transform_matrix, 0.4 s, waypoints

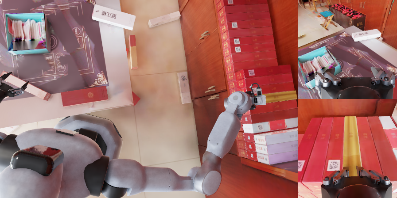R 479 -832 439, 26 -66 -70, -93 -37 0, 20. L 288 341 361, 77 -18 -61, -23 -97 1, 90. Camera 193 -145 1573, 13 -12 -98, 24 -96 15
right matrix: 0.258 -0.929 0.265 0.479 -0.653 -0.369 -0.661 -0.832 0.712 -0.002 -0.702 0.439; gripper: 0.020
left matrix: 0.596 -0.228 0.770 0.288 -0.135 -0.974 -0.184 0.341 0.792 0.006 -0.611 0.361; gripper: 0.090

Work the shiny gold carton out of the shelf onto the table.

right matrix: 0.267 -0.928 0.261 0.473 -0.658 -0.373 -0.654 -0.820 0.704 0.003 -0.710 0.436
